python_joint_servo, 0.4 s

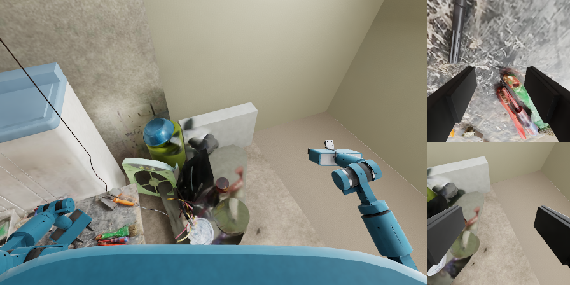R joints 115 -86 72 90 -6 -67 -160, 598 -433 436, 75 -4 -66, -2 -100 3, 72. L joints -105 -77 85 -36 -16 51 -45, 374 635 67, 3 -1 -100, 88 -46 3, 52. Torso joints 290. Base. Camera 62 -2 1102, 66 1 -75, 1 -100 -1
right.servo_j([2.004, -1.500, 1.261, 1.576, -0.103, -1.173, -2.792])
right.gripper.move(0.072)
left.servo_j([-1.824, -1.345, 1.488, -0.634, -0.274, 0.897, -0.781])
left.gripper.move(0.052)
torso.move(0.290)
base.move(0.000, 0.000, 0.000)

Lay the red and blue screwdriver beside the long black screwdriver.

left.servo_j([-1.851, -1.551, 1.162, -0.714, 0.095, 0.965, -1.143])
